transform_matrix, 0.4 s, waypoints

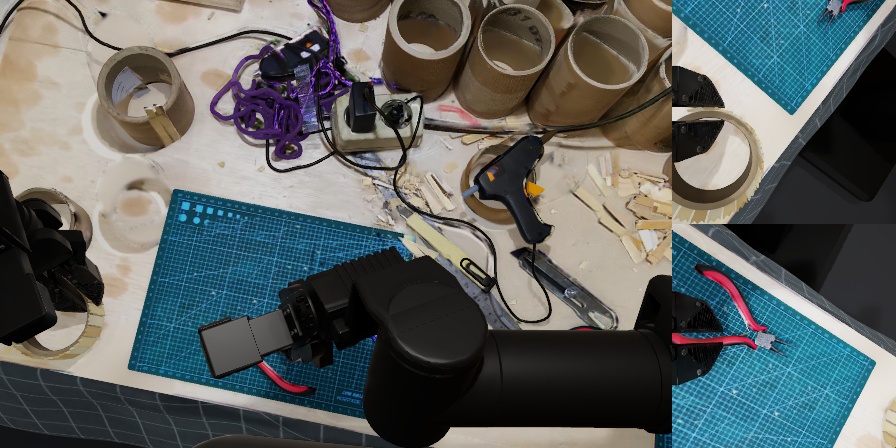R 194 88 25, -16 26 -95, 86 52 0, 10. L 192 322 42, -26 -21 -94, -63 78 0, 13. Camera 158 24 851, 20 4 -98, 18 -98 0
right matrix: -0.492 0.856 -0.158 0.194 0.815 0.516 0.263 0.088 0.307 0.000 -0.952 0.025; gripper: 0.010
left matrix: -0.735 -0.626 -0.261 0.192 -0.589 0.780 -0.212 0.322 0.336 -0.002 -0.942 0.042; gripper: 0.013

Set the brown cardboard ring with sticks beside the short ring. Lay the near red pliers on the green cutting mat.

right matrix: -0.486 0.860 -0.156 0.195 0.818 0.510 0.265 0.089 0.307 0.001 -0.952 0.022; gripper: 0.026
left matrix: -0.739 -0.620 -0.264 0.191 -0.581 0.784 -0.217 0.321 0.342 -0.008 -0.940 0.038; gripper: 0.028
